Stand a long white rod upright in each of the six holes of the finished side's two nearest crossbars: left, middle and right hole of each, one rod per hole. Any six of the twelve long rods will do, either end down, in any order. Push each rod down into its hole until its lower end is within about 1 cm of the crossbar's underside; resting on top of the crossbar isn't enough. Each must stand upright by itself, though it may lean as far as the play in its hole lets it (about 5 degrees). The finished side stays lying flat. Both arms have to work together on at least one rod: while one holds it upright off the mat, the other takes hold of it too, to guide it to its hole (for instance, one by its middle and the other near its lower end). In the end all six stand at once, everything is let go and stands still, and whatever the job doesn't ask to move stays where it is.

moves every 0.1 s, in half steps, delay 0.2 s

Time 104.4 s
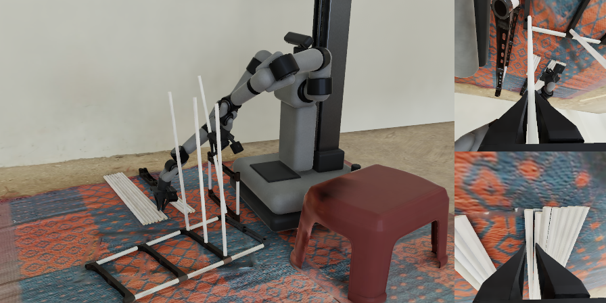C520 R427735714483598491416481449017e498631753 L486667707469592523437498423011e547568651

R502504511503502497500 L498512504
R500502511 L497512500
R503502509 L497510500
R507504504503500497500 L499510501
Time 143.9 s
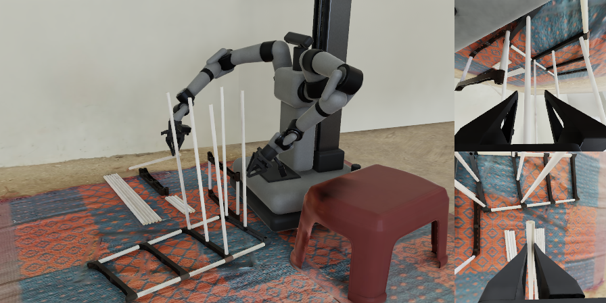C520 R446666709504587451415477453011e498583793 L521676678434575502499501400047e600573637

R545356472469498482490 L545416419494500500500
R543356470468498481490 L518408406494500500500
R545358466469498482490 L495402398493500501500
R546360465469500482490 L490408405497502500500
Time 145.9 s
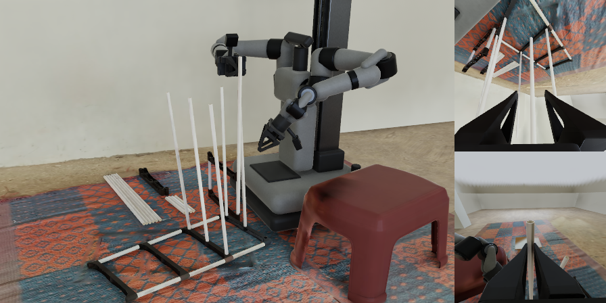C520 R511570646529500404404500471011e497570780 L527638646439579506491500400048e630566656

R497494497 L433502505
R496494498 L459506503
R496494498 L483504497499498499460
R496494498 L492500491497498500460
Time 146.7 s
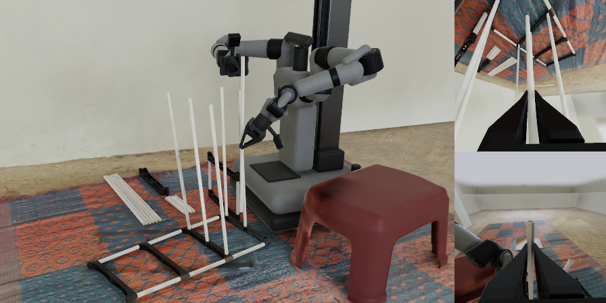C520 R513569645530500404404501470011e497570778 L512638647439579506491500400011e616562647

R496496498 L499500499500498500490
R496496498
R496498498
R496498498 L499500496
R496498498
R496498498
R496498498
R497498500
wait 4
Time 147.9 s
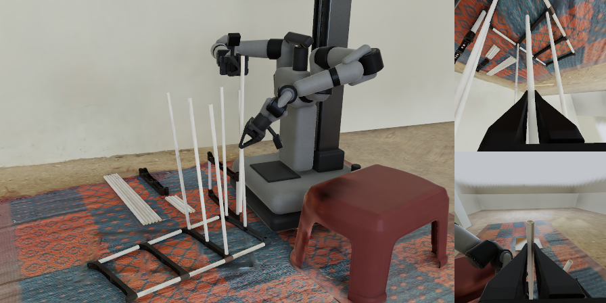C520 R513569645529500404404501471011e497570778 L511637646438579505491499400011e616562647

R497500500500500500530
R499498501500500500530
R500500500500500500523
R507508502
R508508500
R510508502
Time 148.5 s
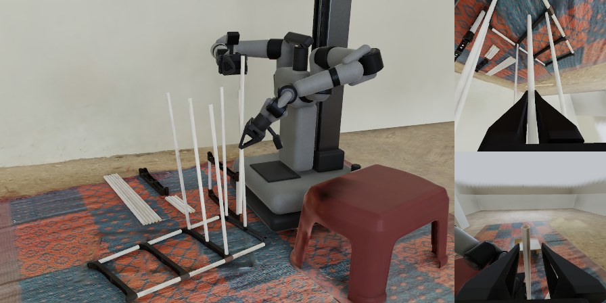C520 R512568644528499404404500472039e497570778 L511638646438579504491499400011e616562647

R507508502
R502508517
R499508531
R479506569 L506508500
R464508597 L510516499500500497490
R436516604 L520538503499500490490
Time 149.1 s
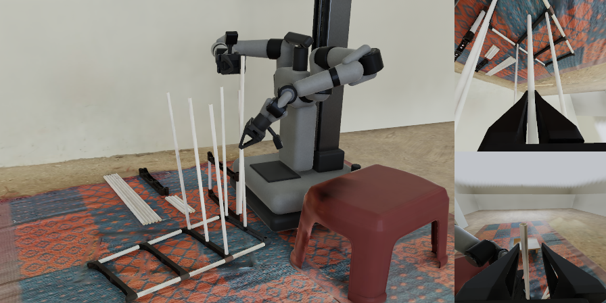C520 R510567648527499404404500473039e498569783 L512638646439579505491499400011e616562647

R428524598 L530554502498500486490
R428536590 L537564507498498480490
R427544583 L536562512496498479490
R431552567 L533558518498498480490
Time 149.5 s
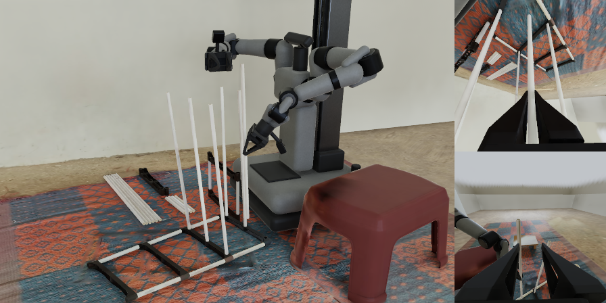C520 R496569668528499404404499472039e504570800 L516645647444583505492500400011e615562646

R435552556 L536560521499498479490
R461540537 L529546516499498482490
R478530523 L524534516499500484490
R498516510 L500530508499500493490
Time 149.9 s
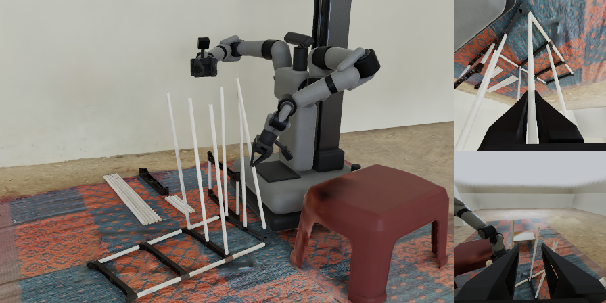C520 R483577680527499404404500473039e508573807 L523657650456590502493499400011e612563644

R504508504 L481532507
R508506503 L483528502
R508506503 L492524497
R510506502 L495518494
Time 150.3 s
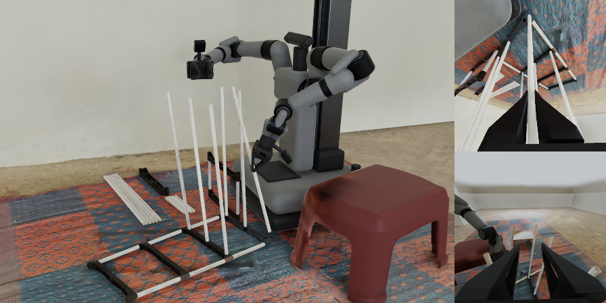C520 R480579682527499404404500473039e508574808 L523663653461592502492499400011e607564642

R510506502 L496514496
R508506500 L499508496
R508506500 L499504496
R510506502 L500502494
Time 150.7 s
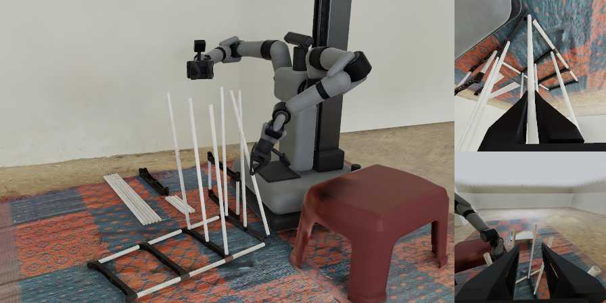C520 R480579682527499404404500473039e508574808 L522666653461592503493500400011e604565641

R510508502 L500502494
R510508502 L499502493
R510508502 L500502494
R510508502 L500502494
R510508502 L499502496
R508506500 L499502496
R506504500 L499502496
R503504500 L499502496
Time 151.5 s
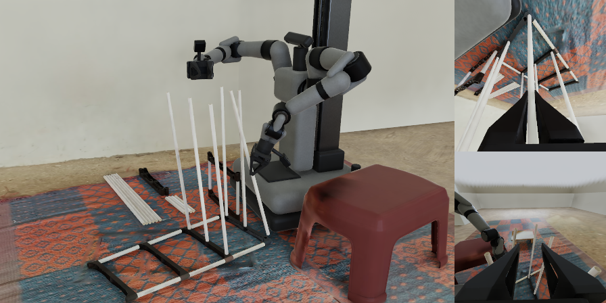C520 R480579682528499404404500472039e508574808 L522666653461592503493500400011e604565640

R503502500 L499502496
R504502499 L499502496
R504502499
R504502499
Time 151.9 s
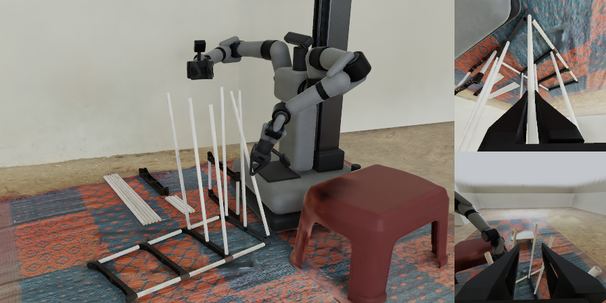C520 R480579682528499404404500472039e508574808 L522666653461592502493499400011e604565640

R506502500
R504502499
hold
R503502500
R504502499 L504500507
R503502500 L507502516
R503502500 L505504523
R503502500 L501504524
R503502500 L498508518
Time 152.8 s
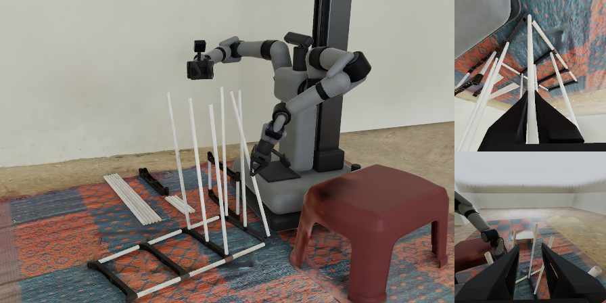C520 R480579682528499404404500472039e508574808 L522667653461592501493498400011e603565640

R503502500 L498512518
L498514513
L500512508
L500512506
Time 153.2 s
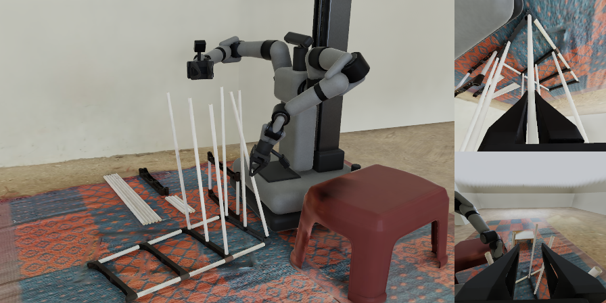C520 R480579682528499404404500472039e508574808 L522668656460592501493498400011e602565640

L501508501
L501508501
L501510501
L501512501
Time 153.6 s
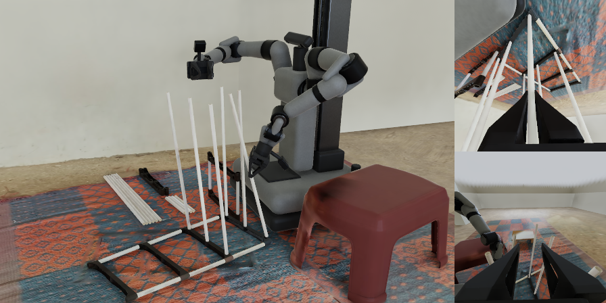C520 R480580682528499404404500472039e508574808 L521670657460592502493499400011e600566639

L503508500
hold
hold
hold
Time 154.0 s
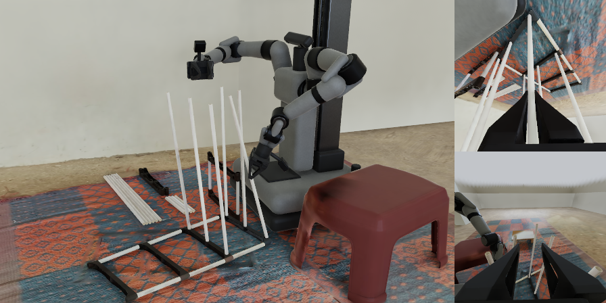C520 R481580682528499404404500472039e508574808 L521671657461592502493499400011e599567638

hold
L500502503
L499502501
L497506500
L497508500
L499508501
L500510500
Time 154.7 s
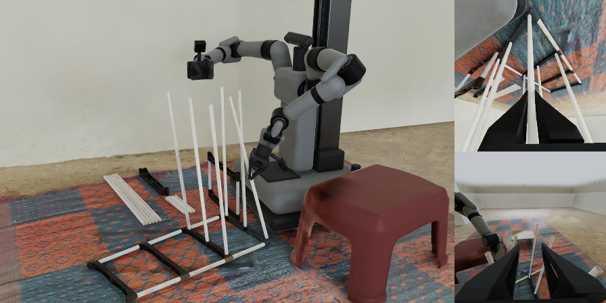C520 R481580682529499404404500471039e508574808 L521672657461592502493499400011e599567638

L503510500
L504508502
L507508502
L506508500
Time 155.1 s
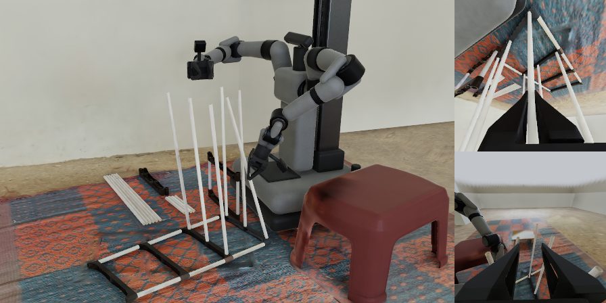C520 R481580682529499404404500471039e508574808 L520672657460591502493499400011e598567638

L506508500
L507508502
L508508500
L508508500
L508508500
L508506500
L507506502
L507506502
L506506500
L501502501
L494498503
L490498501
L490498501
L492498500
L490498501
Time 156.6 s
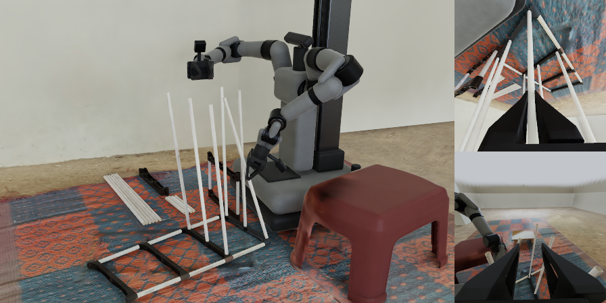C520 R481580682529499404404500471039e508574808 L519673658460592502493499400011e596567637

L489500500
L489500500
L492502500
L493500498
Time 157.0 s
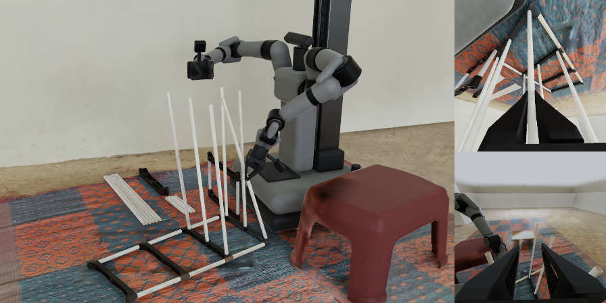C520 R481580682529499404404500471039e508574808 L518673658461592502493499400011e595568637

L494498500
L496496498
L496496498
L496496498
L496496498
L496496498
L494496500
L494496500
L496496498
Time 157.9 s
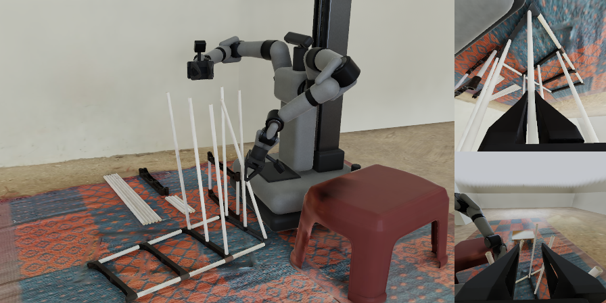C520 R481580682529499404404500471039e508574808 L517674658461592502493499400011e594568637

L497498500
L497498500
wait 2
L506496500500500506490
L516496499501500510490
L531496498502500514490
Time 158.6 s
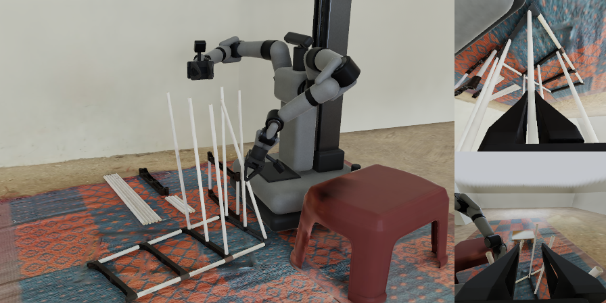C520 R481580682529499404404500471039e508574808 L517674658461592502493499400011e595568637

L544496497502502517490
L551496496504500521490
L551498493502498523490
L550500494502500523490
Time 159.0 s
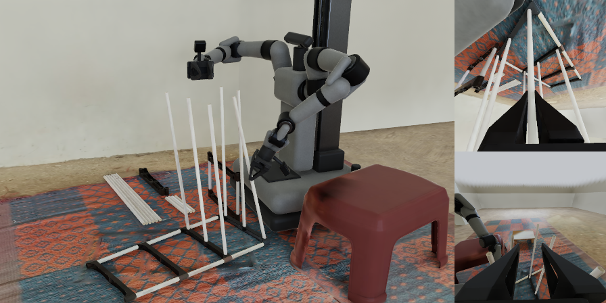C520 R481580682529499404404500471039e508574808 L523673657450587503493499400011e604567640

L547500494502500523490
L537498495502500517490
L526498495501500513490
L513500499501502507490
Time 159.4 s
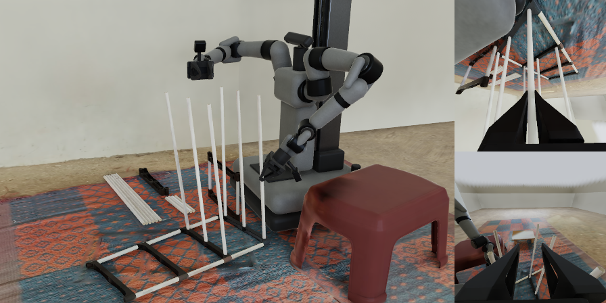C520 R481580682529499404404500471039e508574808 L532673656437578504494499400011e615567645

L507500502
L504500504
L503500506
L501500504
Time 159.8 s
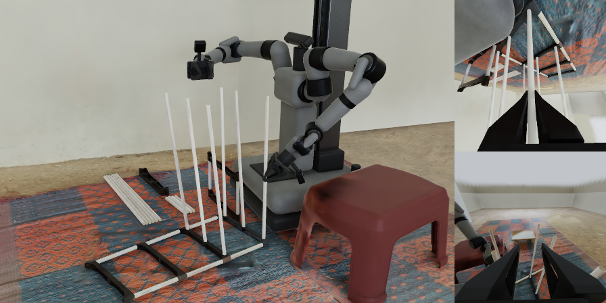C520 R481580682529499404404500471039e508574808 L534672655434575503494499400011e618567646

L503500503
L504500504
L503500506
L503500506
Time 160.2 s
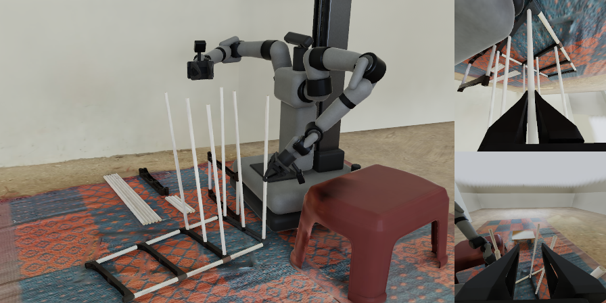C520 R481580682529499404404500471039e508574808 L534672655434575504494499400011e618567647

L501500504
L501500504
L503500506
L504500504
L511500500
L520500498501502504490
L517508498
L511516500
L506512503500500497538
L504504504500500497538
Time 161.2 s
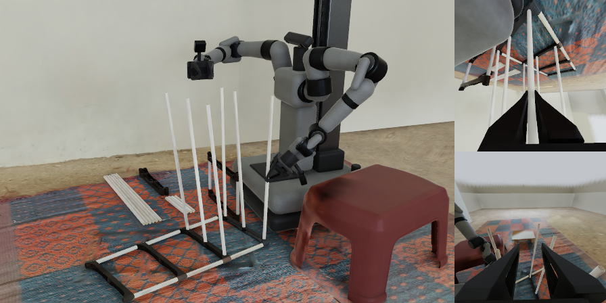C520 R481580682529499404404500471039e508574808 L536673654432573504494500400011e619567647

L514496503501500499530
L524490502501502499510
L549482503499502476500
L566474501497502456500
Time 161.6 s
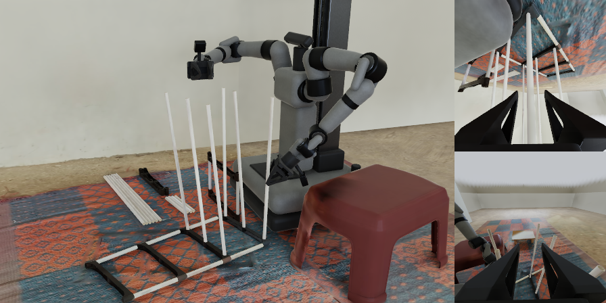C520 R481580682529499404404500471039e508574808 L537673654433574503494499400047e620567648

L557450496497500459500e553482560
L555446495497500462500e538484549
L561454506502498473500
L549448506503498492500
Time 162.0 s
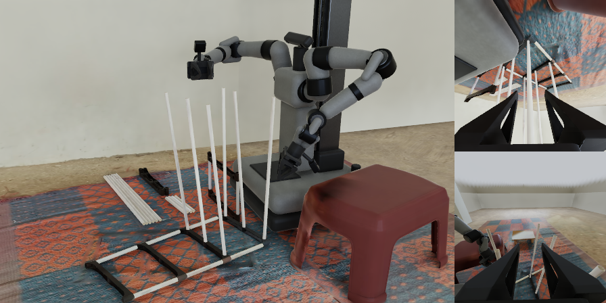C520 R481580682529499404404500471039e508574808 L548666653455589502492498400048e631565659

L520450495
L511468500
L506486503e517516515
L500492503e511514506
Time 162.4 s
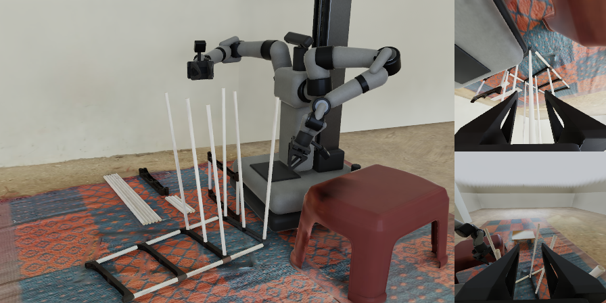C520 R481580682529499404404500471039e508574808 L557658653462592502494499400048e639565670

L500498506
hold
L503500503
L503500503
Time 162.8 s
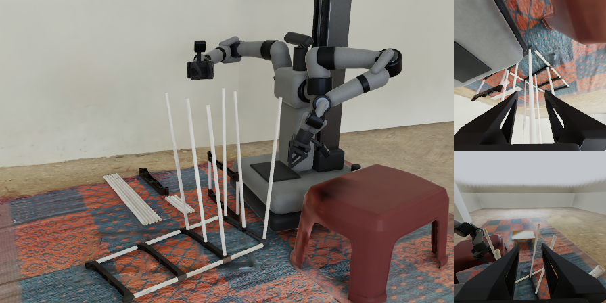C520 R481580682529499404404500471039e508574808 L557656653461592502494499400048e641567671

L503502503
L503502503
L503500503
L501500504
L501500504
L501500504
L501500504
L503500506
L501500504
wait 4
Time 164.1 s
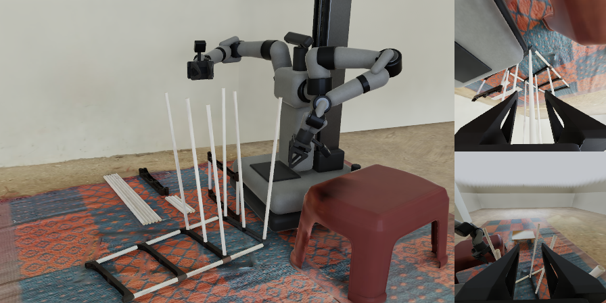C520 R481580682529499404404500471039e508574808 L557656653461592502494499400048e641567671

hold
hold
hold
hold
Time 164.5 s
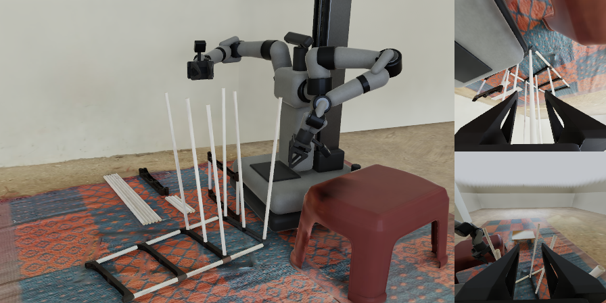C520 R481580682529499404404500471039e508574808 L557657653461592502493500400048e641567672

done
